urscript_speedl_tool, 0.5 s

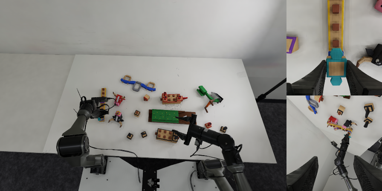R 157 737 243, -76 44 48, -26 47 -84, 60. L -285 930 365, -1 99 14, 100 0 5, 31. Camera 996, -1 88 48, 100 1 0

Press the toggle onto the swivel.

speedl(in_tool([0.000, 0.000, 0.000, 0.00, 0.00, 0.00]), a=5) # right
rq_move(102) # right
speedl(in_tool([-0.001, 0.000, 0.008, 0.00, 0.00, 0.00]), a=5) # left
rq_move(255) # left
